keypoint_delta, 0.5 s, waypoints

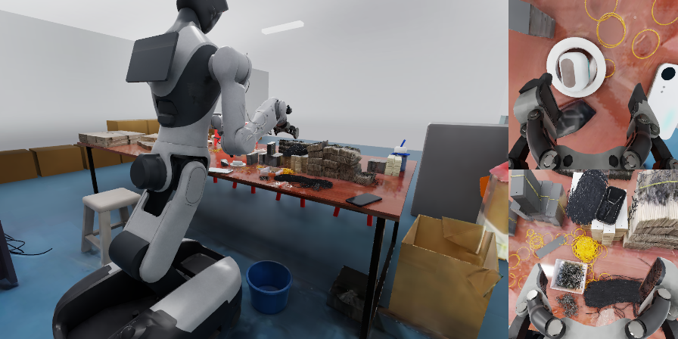R 189 143 1331, 38 59 72, 89 -1 -46, 121. L -130 298 1541, 42 90 -7, -19 1 -98, 88. Camera 381, 0 25 97, 100 -1 0

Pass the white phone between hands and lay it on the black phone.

L392519383478498469539488492
